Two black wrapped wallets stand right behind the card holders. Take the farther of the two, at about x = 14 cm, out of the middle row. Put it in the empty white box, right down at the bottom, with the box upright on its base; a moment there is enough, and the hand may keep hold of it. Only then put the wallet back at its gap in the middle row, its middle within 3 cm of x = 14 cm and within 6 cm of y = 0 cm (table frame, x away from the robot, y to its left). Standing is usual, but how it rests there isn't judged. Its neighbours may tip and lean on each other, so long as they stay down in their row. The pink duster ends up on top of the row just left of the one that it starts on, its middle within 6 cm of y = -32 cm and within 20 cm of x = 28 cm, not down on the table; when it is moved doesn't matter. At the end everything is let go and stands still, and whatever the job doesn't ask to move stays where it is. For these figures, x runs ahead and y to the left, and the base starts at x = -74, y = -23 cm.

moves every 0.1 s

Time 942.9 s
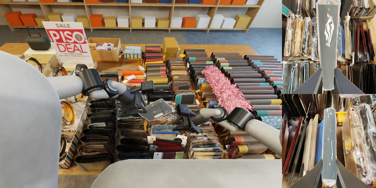C547 R539637326426567498498501600017e615574250 L509613333565576499500499400015e420539276

hold
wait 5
L502503497
L505507495
L507510495
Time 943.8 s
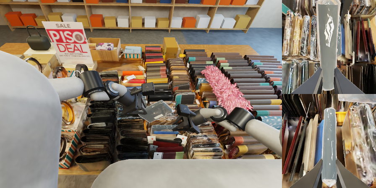C547 R539637326426567498498501600017e615574250 L510615332565576500500500400015e420539276

L508511497
L507512499
L507511499
L507510498
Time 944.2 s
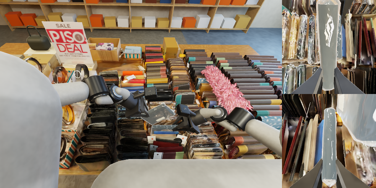C547 R539637326426567498498501600017e615574250 L512619332565576500500500400015e421543278

L507510498
L505506498
L503502498
hold
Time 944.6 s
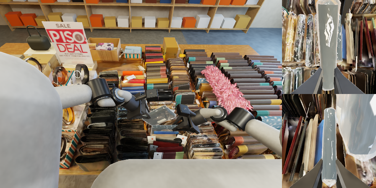C547 R539637326426567498498501600017e615574250 L513622332565576499500499400015e422545278

hold
R500499500500500500513
R500499500500500500513
R500499500500500500508
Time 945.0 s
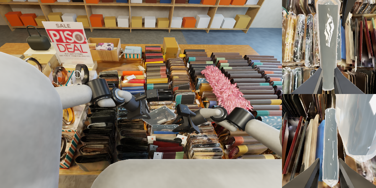C547 R539637326426567498498501600029e615574250 L514622332565576499500499400015e422545278

R500499500
hold
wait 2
R506491501
R513483501
